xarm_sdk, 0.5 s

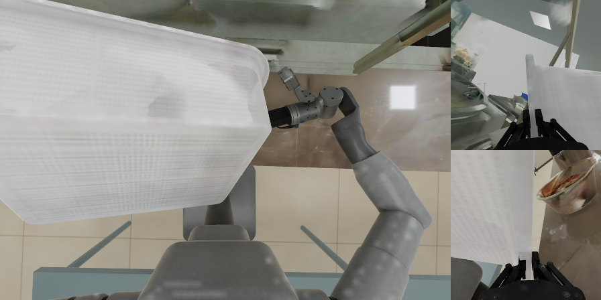R 363 -51 146, -26 97 0, 79 21 -58, 9. L 398 389 380, 51 -76 40, -79 -24 56, 8. Camera 296 -2 709, 1 -2 -100, 0 -100 2
right.set_servo_cartesian([363.2, -51.3, 145.7, -90.4, -54.4, 15.4])
right.set_gripper_position(101)
left.set_servo_cartesian([398.2, 389.2, 380.1, 54.6, -46.2, 61.4])
left.set_gripper_position(93)

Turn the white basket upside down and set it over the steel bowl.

right.set_servo_cartesian([365.0, -2.5, 143.8, -87.5, -25.0, 12.0])
right.set_gripper_position(0)
left.set_servo_cartesian([433.6, 477.0, 251.1, 75.6, -21.6, 57.5])
left.set_gripper_position(0)
